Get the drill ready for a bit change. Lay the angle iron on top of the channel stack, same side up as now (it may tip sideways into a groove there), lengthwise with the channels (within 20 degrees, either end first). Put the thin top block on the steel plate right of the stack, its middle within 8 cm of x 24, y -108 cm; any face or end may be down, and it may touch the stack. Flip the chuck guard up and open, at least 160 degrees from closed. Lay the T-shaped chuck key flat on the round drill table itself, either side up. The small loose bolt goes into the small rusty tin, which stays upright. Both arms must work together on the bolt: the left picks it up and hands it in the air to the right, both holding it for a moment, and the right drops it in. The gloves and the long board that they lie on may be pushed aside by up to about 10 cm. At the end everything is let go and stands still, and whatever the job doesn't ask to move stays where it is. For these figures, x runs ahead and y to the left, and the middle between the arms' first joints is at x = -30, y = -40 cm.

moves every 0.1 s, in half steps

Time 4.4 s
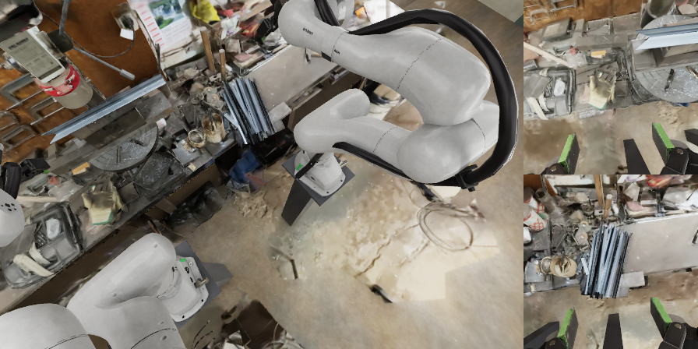C570 R506653428469588536577501564088e591607304 L350651298469588537579502561087e459607193

R477500487491508505468
R453500475483516512468
R419498457471524520472
R401498447461534525483
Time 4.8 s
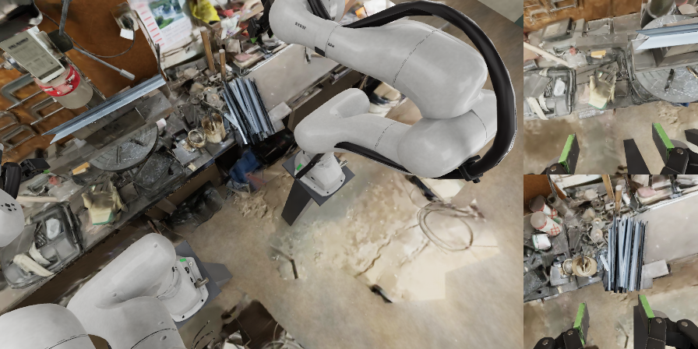C570 R495653422463589526585520549060e589603307 L350651298469588537579502561087e459607193

R384498436456538529493
R374498433455540530500
R372498432453542532500
R372498432453542532500
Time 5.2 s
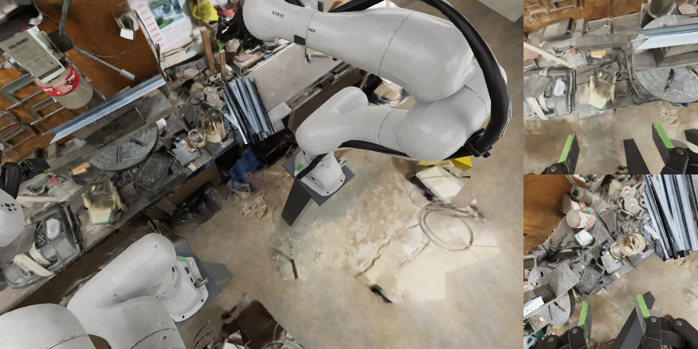C570 R469653407449585509586551508056e585596315 L350651298469588537579502561087e459607193

R371498433453542532500
R371500433453542532500
R371500433454542534500
R371498433454544534500
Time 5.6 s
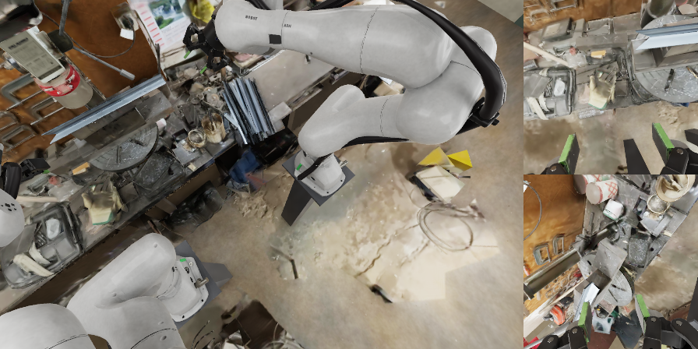C570 R442652392430572500566564461056e580590324 L350651298469588537579502561087e459607193

R379504437462536528500
R384510443468530523500
R392516458480520515500
R403524464491510508500
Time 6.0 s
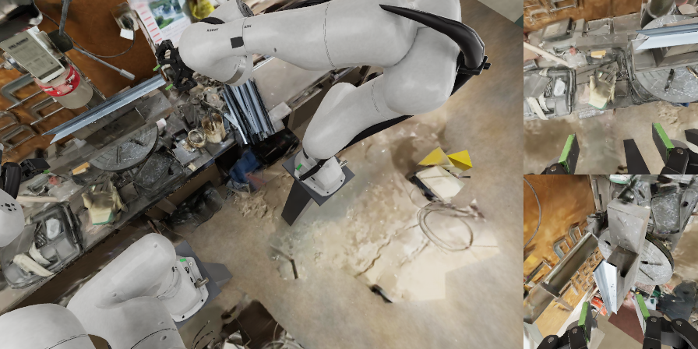C570 R418655381421561500548562437056e567583335 L350651298469588537579502561087e459607193

R424520476496504505500
R441516483
R472508493
R491502495
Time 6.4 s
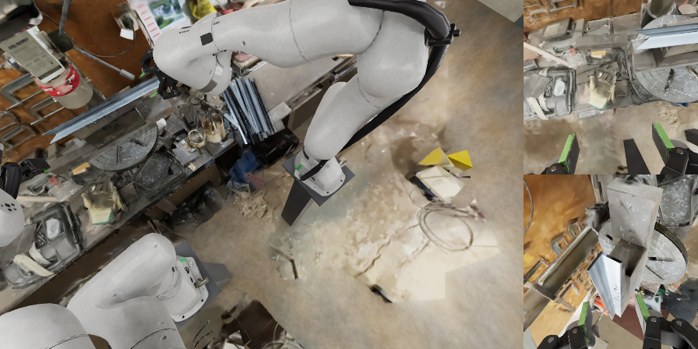C570 R408659378420560500546562436056e556581341 L350651298469588537579502561087e459607193

R503498500
hold
hold
hold
R487508500
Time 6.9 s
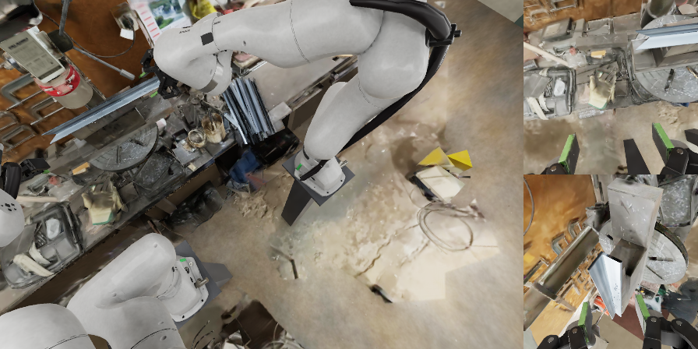C570 R408659378420560500546562436056e555581342 L350651298469588537579502561087e459607193

R476516501500502497500
R465524502
R465524502
R472516503
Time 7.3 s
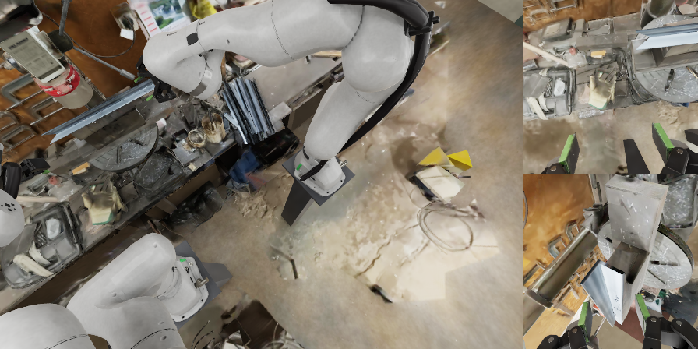C570 R403663378421561501546561436056e548581344 L350651298469588537579502561087e459607193

R477512502
R487506500502500501460
R493502499502500501460
R496500502499500502460
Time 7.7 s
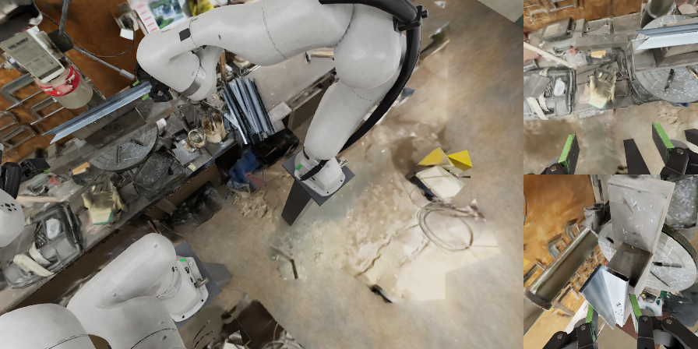C570 R401664378421561501546562436038e545581346 L350651298469588537579502561087e459607193

R497500503500500500460
R499502502500500500466
R499502502500500500466
R499502502500500500466
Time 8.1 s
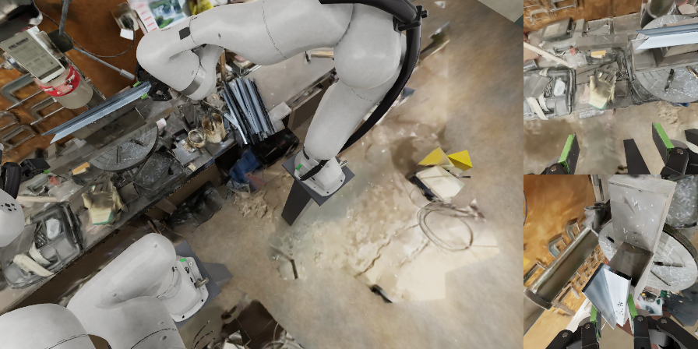C570 R401664378420560501546562436034e545581346 L350651298469588537579502561087e459607193

R501496506
R502490510500498500490
R514490530500492500490
R526490544500486500490
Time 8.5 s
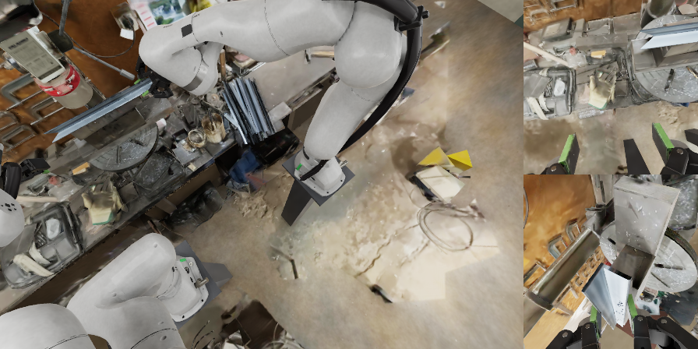C570 R402664382421561498549561438035e546581346 L350651298469588537579502561087e459607193

R534492556499484502490
R531492554499482502490
R523498542500486500490
R519502534500490500490
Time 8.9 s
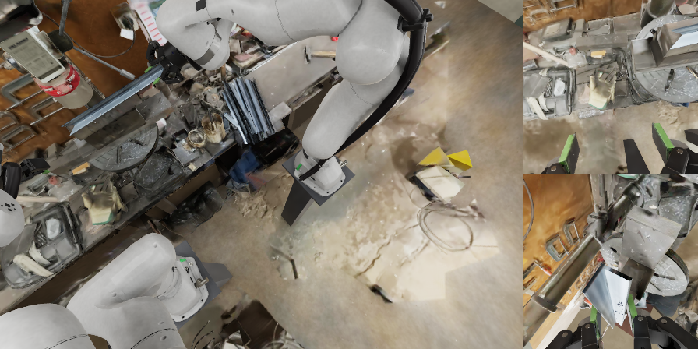C570 R407664392421561490554561442035e549581347 L350651298469588537579502561087e459607193

R508502512502494501514
R505502504500498500513
R490502487500500500513
R478500474500500500507
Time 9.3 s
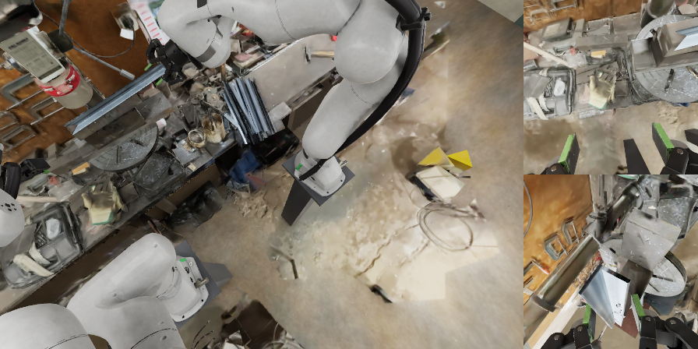C570 R407665392422561488556561444048e548581348 L350651298469588537579502561087e459607193

R462498461
R456498462
R461500466
R467498471
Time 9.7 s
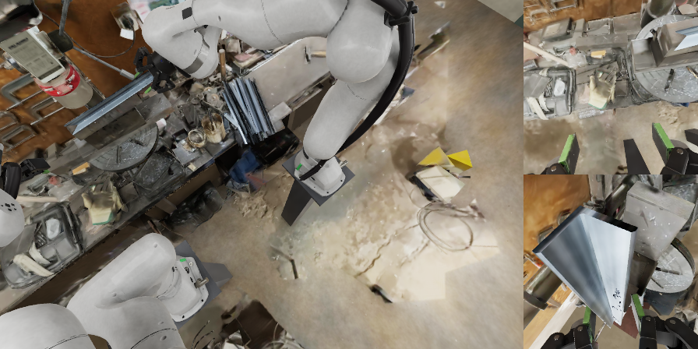C570 R399665384422561488556561444048e544581349 L350651298469588537579502561087e459607193

R484498485500500500460
R494496495500500500460
R502498501500500500460
R503500497500498500466
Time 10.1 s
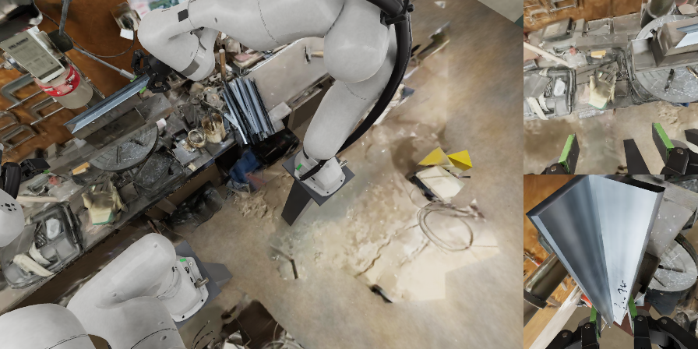C570 R397664383421561489555561444035e542581349 L350651298469588537579502561087e459607193

R503500497500498500466
R503500497500500500465
hold
hold
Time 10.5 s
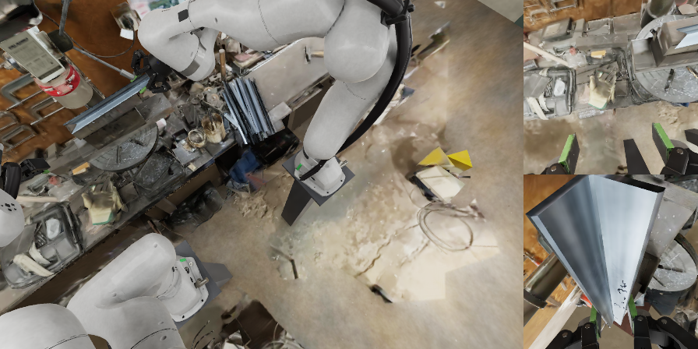C570 R398664383421561489555561444035e543581349 L350651298469588537579502561087e459607193

hold
hold
hold
hold
R507492504
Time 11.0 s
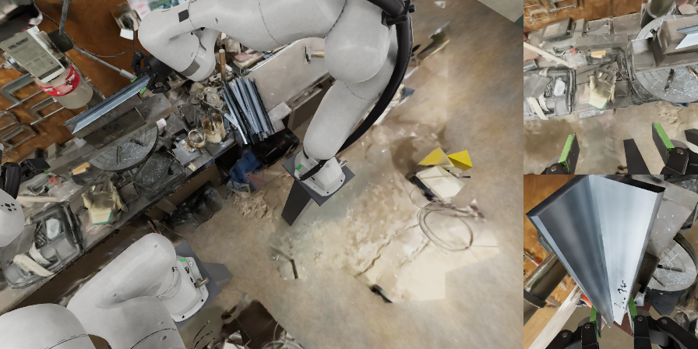C570 R398664383421561489555561444035e544581349 L350651298469588537579502561087e459607193

R516484508500498500490
R543482530500492500490
R560480549499486502490
R572484564500482503490
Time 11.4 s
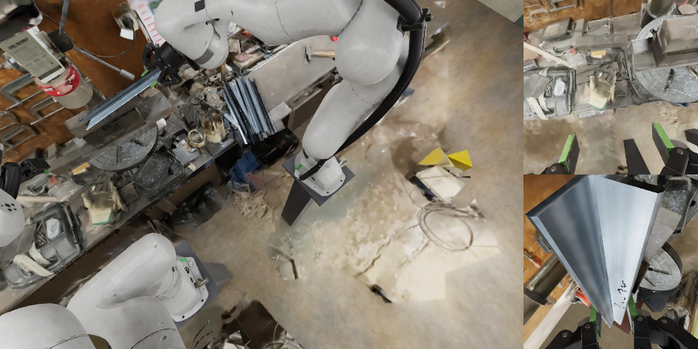C570 R408663390423561483560561448035e550581348 L350651298469588537579502561087e459607193

R572486564500480503490
R575488566499476502490
R578488572499474502490
R582490580499472502490
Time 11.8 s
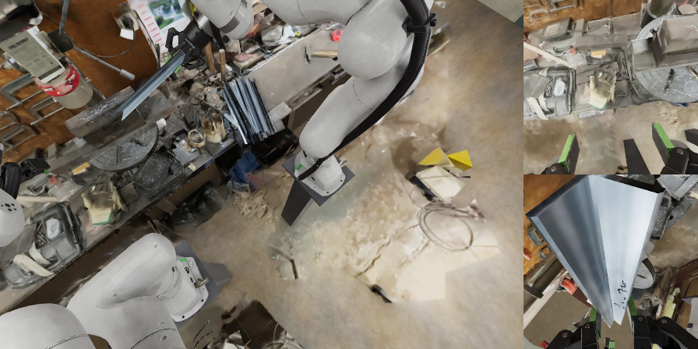C570 R423663402426561472567561457035e555580348 L350651298469588537579502561087e459607193

R580492579500468500490
R581500582500466500490
R580504586500468500490
R579522583500466500490
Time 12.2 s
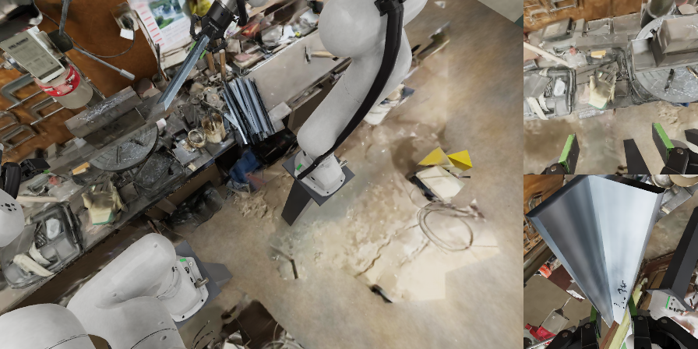C570 R443665420436561453575561477035e549581359 L350651298469588537579502561087e459607193

R579534580500464500490
R576560578499466502490
R573574572499466502490
R565590563500466500490
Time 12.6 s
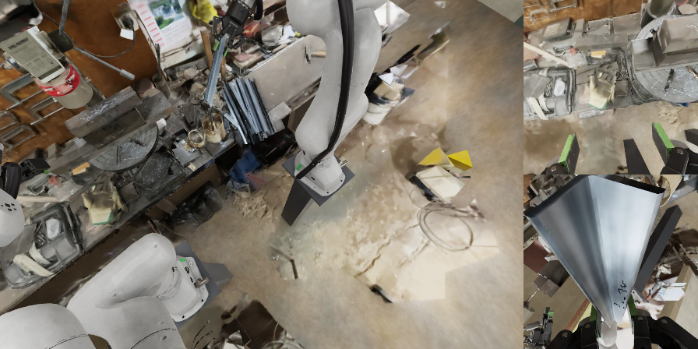C570 R460681434450560438579562496035e537587377 L350651298469588537579502561087e459607193

R557598560501468498490
R551606552500470500490
R550612546498472499490
R547616546498472499490
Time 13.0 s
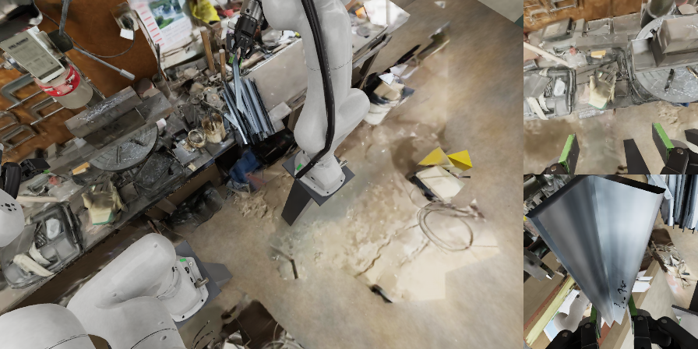C570 R471706444465560429578561513035e526601396 L350651298469588537579502561087e459607193

R546616548500472500490
R543614545500472500490
R543616545501474498490
R534614541501476496490
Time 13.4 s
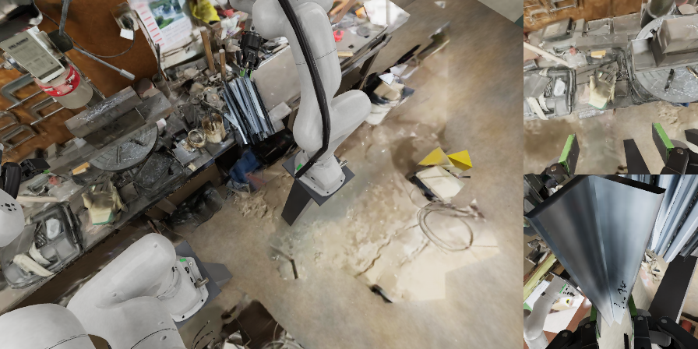C570 R480733451479561423574561528035e519620411 L350651298469588537579502561087e459607193

R526614537502478494490
R514612530504482493490
R507612524505486491490
R499602517507490488490
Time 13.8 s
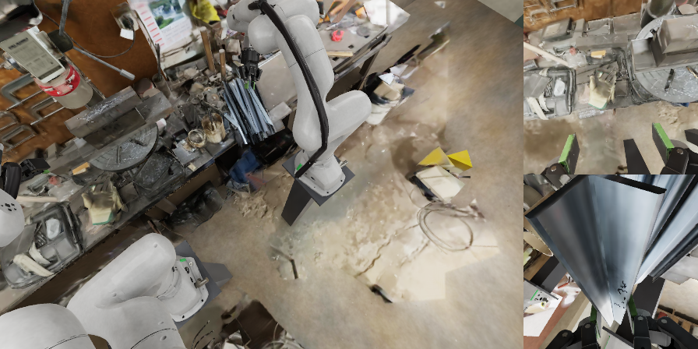C570 R483755455491563423573557538035e515637419 L350651298469588537579502561087e459607193

R497596516507494485490
R498576512508496484490
R501562508508498484490
R502542507506498489490
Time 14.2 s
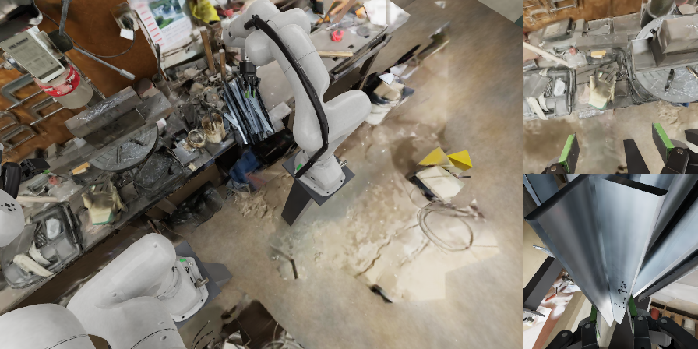C570 R483775456500568426578546543035e511651420 L350651298469588537579502561087e459607193

R502530507504498495490
R504522508
R504516508
R501506506500500497514
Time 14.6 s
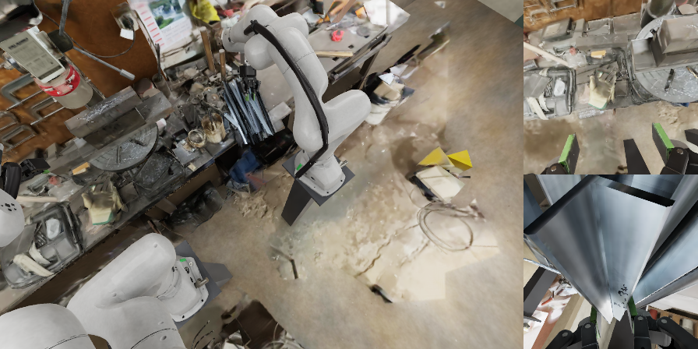C570 R483780456501569427578545544035e511654420 L350651298469588537579502561087e459607193

R499500507501500498512
R502498507500500500513
R502498507500500500506
R503500505
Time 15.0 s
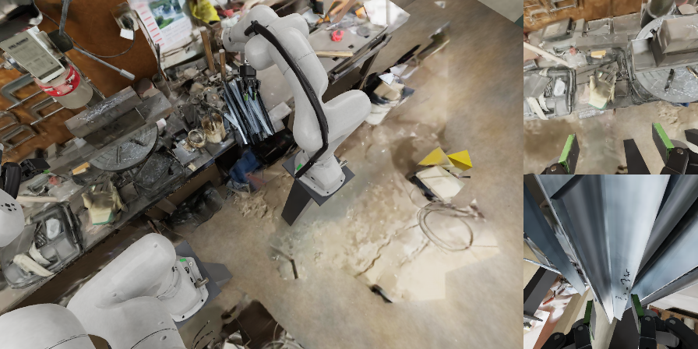C570 R483780457501568427579545543047e511655420 L350651298469588537579502561087e459607193

R501502506
hold
hold
hold
